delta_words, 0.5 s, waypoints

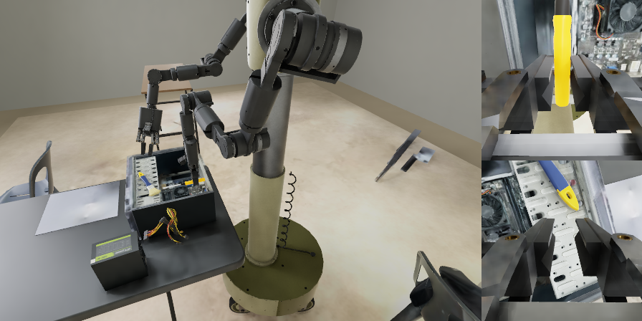R -434 618 974, -18 91 -37, -98 -20 -3, 19. L -194 663 827, 0 100 0, -33 0 94, 15. Base. Camera 876, 0 56 83, 100 0 0

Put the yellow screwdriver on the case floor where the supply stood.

R right 0 open 1 L left 5 down 133 away 1 tipaway 0 close 15 B500500500
